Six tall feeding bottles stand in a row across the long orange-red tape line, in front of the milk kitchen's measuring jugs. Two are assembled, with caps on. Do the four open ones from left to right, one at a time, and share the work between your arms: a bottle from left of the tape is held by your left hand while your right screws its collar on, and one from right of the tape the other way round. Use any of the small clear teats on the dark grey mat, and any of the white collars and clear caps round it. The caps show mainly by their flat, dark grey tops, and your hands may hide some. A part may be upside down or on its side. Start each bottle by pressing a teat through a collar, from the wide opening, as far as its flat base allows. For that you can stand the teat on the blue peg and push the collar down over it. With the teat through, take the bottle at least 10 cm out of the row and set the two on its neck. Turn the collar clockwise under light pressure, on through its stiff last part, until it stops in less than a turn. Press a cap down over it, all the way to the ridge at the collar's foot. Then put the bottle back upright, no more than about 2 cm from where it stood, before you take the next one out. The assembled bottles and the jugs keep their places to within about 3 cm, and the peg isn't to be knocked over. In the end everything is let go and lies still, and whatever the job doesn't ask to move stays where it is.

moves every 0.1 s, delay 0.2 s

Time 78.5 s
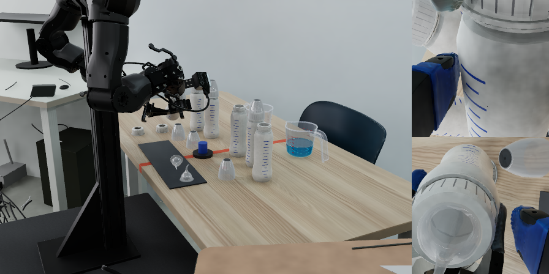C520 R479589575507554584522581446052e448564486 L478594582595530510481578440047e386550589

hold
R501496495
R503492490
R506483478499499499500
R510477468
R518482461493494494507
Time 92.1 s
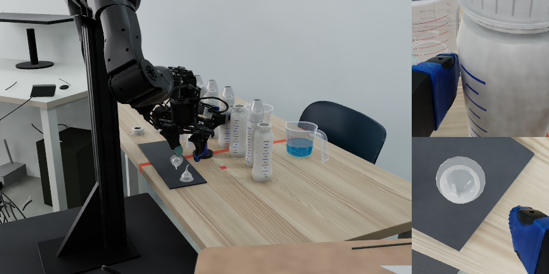C520 R488614518508599512582500442049e466550463 L516603580594506533532503405047e427565567

R498507499 L501500499499500500513
R495515497 L501500499500500500510
R493521497
R493524497 L498499499
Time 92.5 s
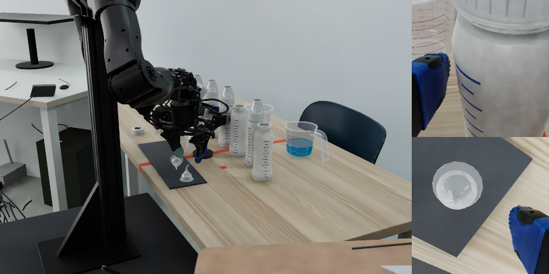C520 R489616519510599513582499443049e465551464 L516603579594506532532502405059e427565567

R495524499 L495499499e495501507
R497518499 L488500497e488502508
R498511500 L482501495
R500504501 L469502493
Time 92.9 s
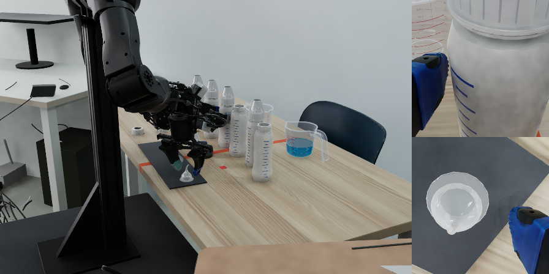C520 R486625518509599512582500442049e463553466 L515602578594505533533501405059e424565567

L460502488
R500500500500500500468 L451506488500501504500
R500500500500500500468 L447507490500502507500
R500500500500500500481 L442510505499506517500
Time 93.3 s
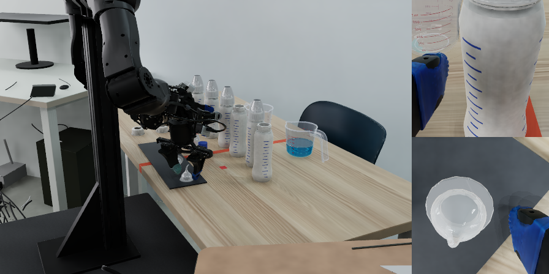C520 R486626518509599512582500442036e463554466 L503600575594505533533500406059e412565570

L439512518499509526500
L436511534501513534500
L435513542500515539500
R500500500500500500506 L438509546501515538500
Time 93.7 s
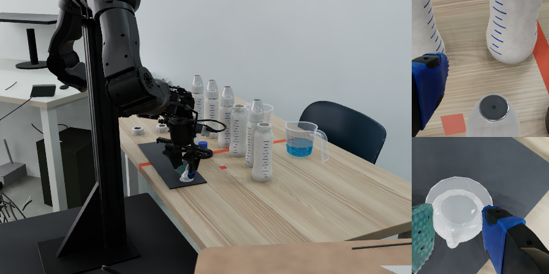C520 R486626518509599512582500442022e463554466 L482604578591537521521504402059e394557581

L441508545502515536500
L441508545501516537500
L440508548501516539500
L451508544503513532500
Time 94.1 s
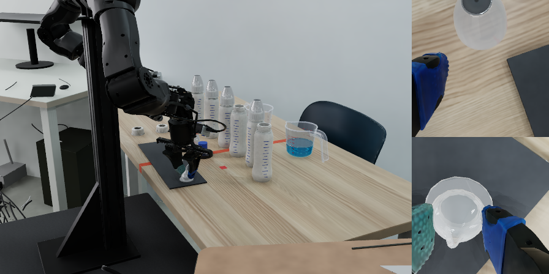C520 R486626518509599512582500442022e463554466 L459608594561579501497503400059e386539601

L464509539503509524500
L481510525502505513500
L494509515502501505500
L498506505
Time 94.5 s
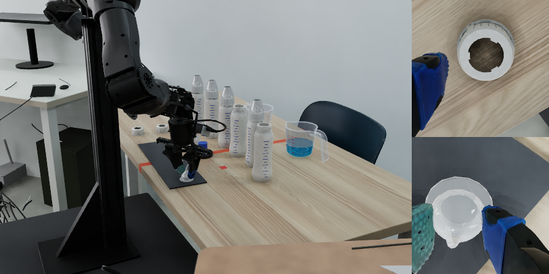C520 R486626518509599512582500442022e463554466 L443612607529595495482500402059e388528610

L500502501
hold
hold
hold
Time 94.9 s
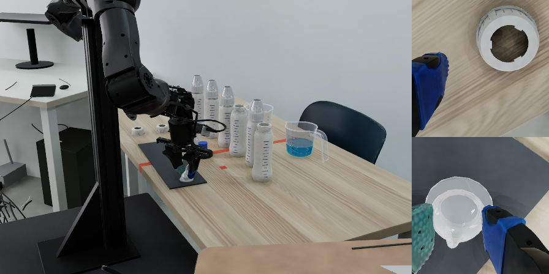C520 R486626518508599512582500442022e463553466 L443614608528596495482500402059e389530610

R500495500 L499504501
R500489500 L498508500
R503478507500493500500 L497516499
R505471513500487500500 L498522498
R513471530501475499500 L502524497
R514476540500466499500 L506523497
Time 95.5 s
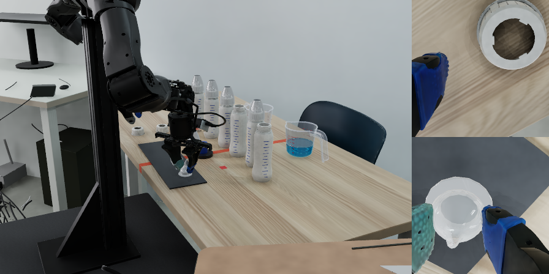C520 R487618522505599512589501455022e468554469 L441621609526597496481501402059e389534608

R518478550502462498500 L507516497
R518480553502460499500 L507509498
R518480554501459498500 L505503499500500499495
R518480554501459498500 L502501500500500499495
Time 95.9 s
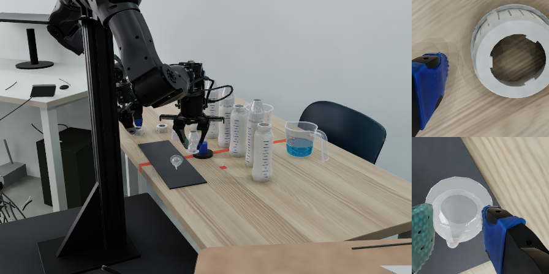C520 R492610540498599514599501510022e479554482 L442626608526596496482501402058e390539606

R516486548501465499500e533483546 L501500500500500500464
R515493540501471499500e535473540 L500501500500500500466
R511500522500483498500 L501500500500500500480
R508504508499493497500 L500500499500501500484
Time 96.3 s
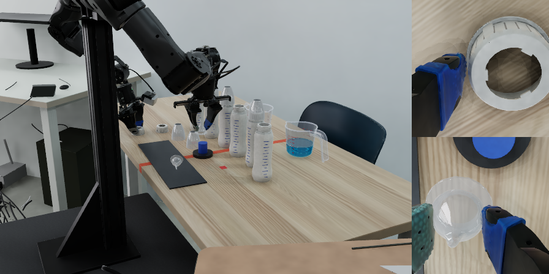C520 R497606557491599514584500554022e489551496 L443626608527596496482501402038e391540605

R502505501 L500500500500500500484
R500503499 L500500500500500500484
L500500500
hold
